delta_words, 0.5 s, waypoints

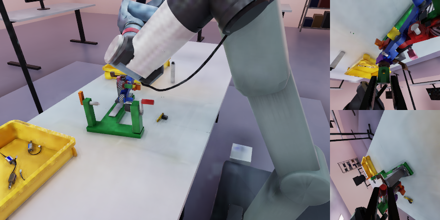R -187 353 992, -51 65 -56, 62 73 29, 13. L -146 341 901, -23 87 43, -90 -2 -44, 26. Camera 538, 0 54 84, 100 1 0

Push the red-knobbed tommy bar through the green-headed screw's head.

R right 7 down 3 near 4 tipnear 1 cw 2 close 13 L close 26
